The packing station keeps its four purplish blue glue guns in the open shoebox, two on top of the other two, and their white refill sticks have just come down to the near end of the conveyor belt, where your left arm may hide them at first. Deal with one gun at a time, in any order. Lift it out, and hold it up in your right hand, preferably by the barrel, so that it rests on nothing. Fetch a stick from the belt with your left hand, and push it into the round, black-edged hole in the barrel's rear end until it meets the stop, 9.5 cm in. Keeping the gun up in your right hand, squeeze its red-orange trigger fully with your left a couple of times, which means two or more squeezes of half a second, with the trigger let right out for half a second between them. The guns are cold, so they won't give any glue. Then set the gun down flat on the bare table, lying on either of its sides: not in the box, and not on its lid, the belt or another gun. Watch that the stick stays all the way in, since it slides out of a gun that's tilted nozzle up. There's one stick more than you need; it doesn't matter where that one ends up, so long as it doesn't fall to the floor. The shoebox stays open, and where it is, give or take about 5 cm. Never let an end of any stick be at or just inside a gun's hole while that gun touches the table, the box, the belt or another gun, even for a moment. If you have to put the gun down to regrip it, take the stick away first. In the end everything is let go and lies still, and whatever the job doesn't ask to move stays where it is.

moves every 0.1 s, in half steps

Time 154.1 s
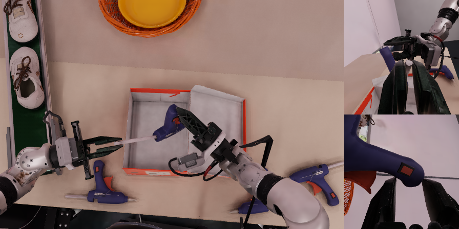C571 R503691322427478565505404472028e558670265 L477686301598492520521522405006e415667262

R453490464497476510490 L516528514493498505495
R451490462495474511490 L514524512492498503495
R446490461495474511490 L510516513492496503495
R444492459495472511490 L508512513492496503495
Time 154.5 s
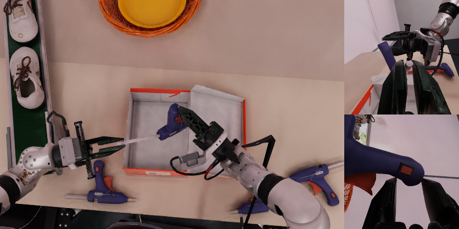C571 R504691322428478565504404472027e558670265 L478689301598493520521522405006e416669263

R444492459496472513490 L508510511492496503495
R444492459496472513490 L508508511492496501495
R444490459496472513490 L509508511494496501495
R444492459495472511490 L509506511494496501495
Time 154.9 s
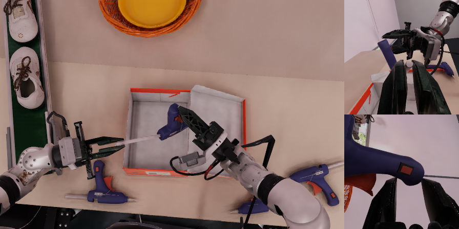C571 R504691322428478565504404471027e558670265 L478689302598494520521521404006e416669263

R444492459495472511490 L509506511494498501495
R444492459495472511490 L509504511494498501495
R444492459495472511490 L509502511
R444492461495472511490 L509502511
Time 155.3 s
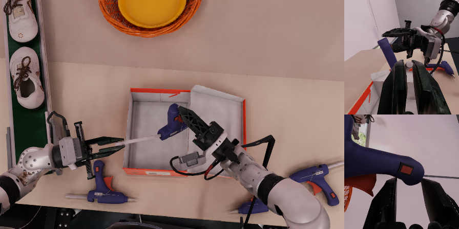C571 R504691322428478565504404471026e558670265 L478690302598495520521521404006e416669263

R444492459495472511490 L509500511
R444492459495472511490 L509500511
R444494459495472511490 L509500509
R444492459495472511490 L509500509
R444492459495472511490 L505500507
R444494461493472511490 L501500504
R444494461493472511490
R446494461495474511490 L498500502
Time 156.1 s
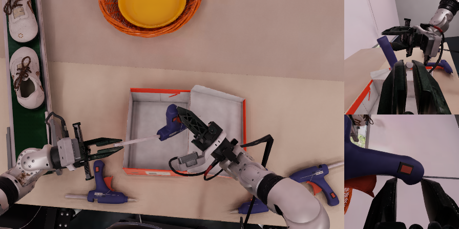C571 R503690321427477564505404472026e558670265 L477690301598495520521520404006e415668262

R451496462495476509490 L498498500
R451496464495476509490
R455498466495478507490 L505498505
R458498469495478507490 L507496507
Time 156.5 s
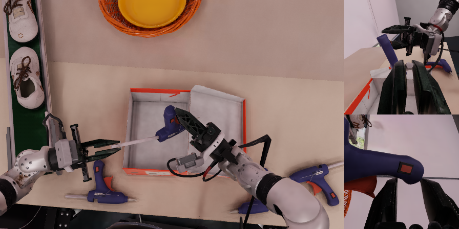C571 R502690321426476563507404472025e558670265 L476691300598496521521520404006e415668262

R458498469495478507490 L507496507
R458500469495478507490 L507496507
R458500469495480507490 L509496507
R458500469495480507490 L509496507
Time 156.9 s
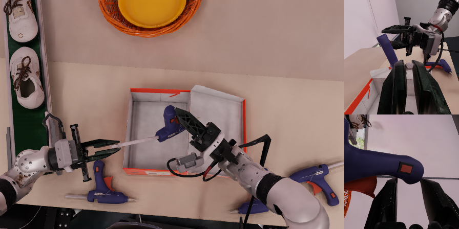C571 R502689321426476563507404472025e558670265 L476691300598496521521520404006e415668262

R458500469495480507490 L509496507
R458500469495480507490 L507496507
R458500469495480507490 L507496507
R458500469495480507490 L509496507
R458502469495480505490 L509496507
R458502469495480505490 L509496507
R458502469495480505490 L509496507
R462502473495482505508 L509496507
R469502476497484504500 L509496507
R471502478497484504500 L509496507
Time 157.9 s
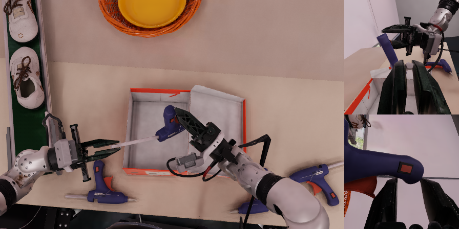C571 R502689321426475563508405471025e558670265 L475691301598496521521520404006e415668262

R473502479497486504500 L509496507
R473504481496488503500 L509496507
R473508481494488501500 L509494505
R473508481494488501500 L509492505
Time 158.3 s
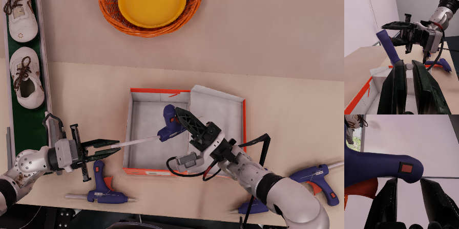C571 R502688321427473562509405470025e558670265 L475691301598497521521519404006e415668262

R473510481494488501500 L509492505
R473510481494488501500 L509492505
R473510481494488501500 L509492505
R473510481494488501500 L509492505
R473510481494488501500 L509492505
R473510481494488501500 L509492505
R473510481494488501500 L509492505
R473510481494486501500 L509492505
R473510481494486501500 L509492505
R473510481494488501500 L509492505
R473510481494488499500 L509492505
R473510481495488493514 L509492505
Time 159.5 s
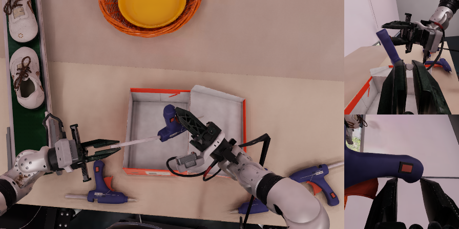C571 R502688320426473562509405470027e558669265 L475691301598497521522518404006e415668262

R473508481496488486500 L509492505
R473512481497488480496 L509490505
R473518481495488478488 L510490503
R475520481495488478493 L511490505
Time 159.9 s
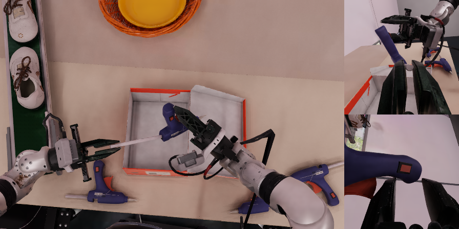C571 R501686321424478561501405468029e559667265 L475692301598497522522518404006e415668262

R475520481495490478500 L511490505
R477522481497490478500 L509488505
R477522481497490478500 L509486505
R477522481495490476500 L509486505
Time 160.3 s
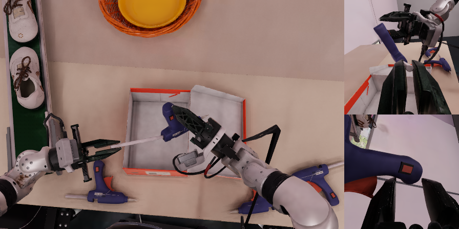C571 R501686321422485561491407465028e559664264 L476692301598497522522517404006e415668262

R477524481495490476500 L509486505
R477524481495490476500 L509486505503500496495
R479526481495490478500 L509486505503500496495
R479524481495490478500 L509484505503500496495
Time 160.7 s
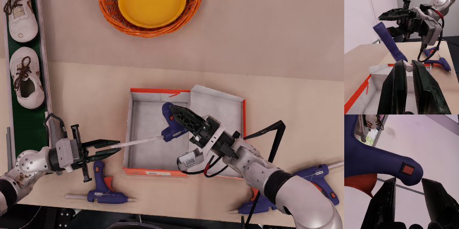C571 R500686321420494560480409464029e560660264 L476693301598498522522516404006e415668262

R479524481495490478500 L509484505503500496495
R479522481495492478500 L509484505505500493495
R481524480495492478500 L509482505505502493495
R481524480495492478500 L509480505505502493495
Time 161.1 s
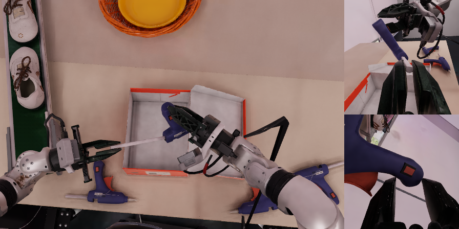C571 R500685320420501560470413462029e560658263 L476693301598498522522515404006e415669262

R481524480495490476500 L509480505505500495495
R482524482495492476500 L509478505507500493495
R484526482495492478500 L509478505507500493495
R485528482495492478500 L509478505507500493495
